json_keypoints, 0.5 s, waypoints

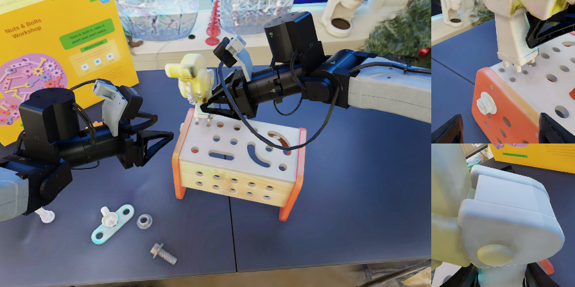R 397 30 203, 17 87 -46, 89 -34 -31, 36. L 364 134 179, 43 -84 -32, -86 -49 15, 59. Camera 15 71 631, 55 -8 -83, -12 -99 1
{"right": {"points": [376.7, -74.8, 257.4, 372.2, 39.5, 211.4, 422.2, 20.6, 194.0]}, "left": {"points": [312.5, 235.1, 217.2, 330.3, 114.2, 185.0, 398.3, 153.4, 173.2]}}

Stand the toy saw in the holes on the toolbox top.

{"right": {"points": [374.4, -72.2, 248.6, 375.2, 39.9, 200.2, 415.8, 24.5, 186.6]}, "left": {"points": [312.5, 234.9, 217.4, 329.9, 113.8, 185.2, 398.4, 153.2, 173.3]}}
